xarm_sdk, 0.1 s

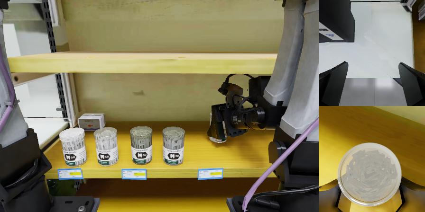R 309 -185 35, 84 41 -36, 45 -89 1, 56. L 189 505 230, 83 0 -56, 0 -100 0, 87. Camera -247 5 298, 95 0 -30, 0 -100 -1
right.set_servo_cartesian([308.5, -184.6, 34.9, 178.5, -68.7, 28.0])
right.set_gripper_position(551)
left.set_servo_cartesian([189.3, 505.0, 229.7, 179.6, -55.6, 0.2])
left.set_gripper_position(850)

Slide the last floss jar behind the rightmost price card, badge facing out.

right.set_servo_cartesian([308.6, -179.3, 40.9, 181.4, -70.3, 13.3])
right.set_gripper_position(432)
